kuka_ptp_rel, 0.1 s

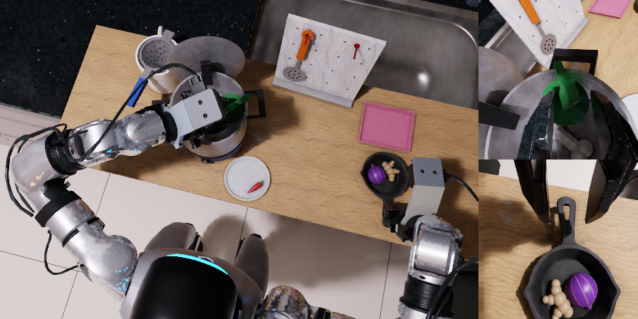R joints -129 -104 108 0 76 80 32, 250 -305 67, 40 11 -91, -26 97 0, 33. L joints -77 74 -34 -25 -100 56 5, 308 44 175, 62 -63 -46, -77 -60 -22, 32. Camera 66 -52 848, 24 7 -97, 29 -96 0

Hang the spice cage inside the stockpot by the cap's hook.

R: GRIP(32.4)
L: PTP_REL {A1 0.04, A2 -0.33, A3 -0.19, A4 0.08, A5 0.19, A6 -0.08, A7 0.13}
L: GRIP(31.8)
